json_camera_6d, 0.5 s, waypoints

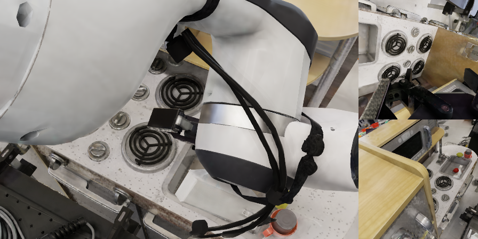R -10 25 675, -56 -1 83, -76 -39 -52, 88. Camera 906, 0 -49 -87
{"arm": {"position": [-0.010, 0.025, 0.675], "rotation": [-0.332, 0.920, -0.210, -0.760, -0.392, -0.519], "gripper": 0.088}}

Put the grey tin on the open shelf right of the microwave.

{"arm": {"position": [0.142, 0.118, 0.777], "rotation": [-0.293, 0.893, 0.340, -0.935, -0.194, -0.296], "gripper": 0.088}}
